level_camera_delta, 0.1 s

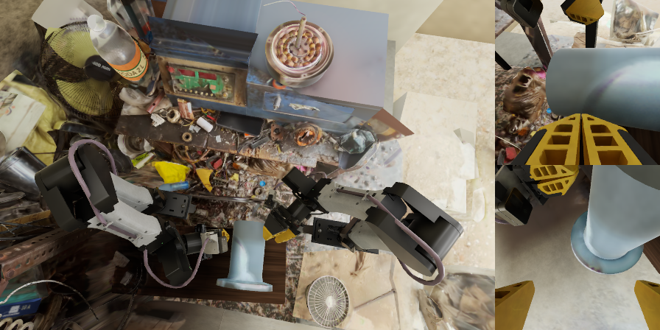R 71 729 -47, -68 20 -70, 42 89 -16, 94. L -75 780 -50, 83 55 13, 13 4 -99, 0. Camera 897, -1 97 23, 100 1 0

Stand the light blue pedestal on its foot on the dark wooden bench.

R499495491494496504500 L499499493499500496501
